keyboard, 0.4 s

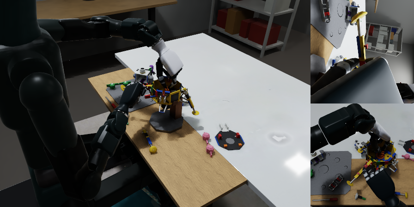R -65 576 918, 32 20 92, -7 -97 24, 11, tips -31 66 212, -23 95 206, -28 67 143, -46 80 131, -69 90 130. L 45 563 889, -6 96 -26, 98 1 -20, 3, tips 10 83 216, 3 108 212, 16 74 153, 34 84 140, 58 94 142. Camera 747, 0 58 81, 100 1 0

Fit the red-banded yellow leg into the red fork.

R> d3 f6 s1 k4 l14 x11 L> d1 x3
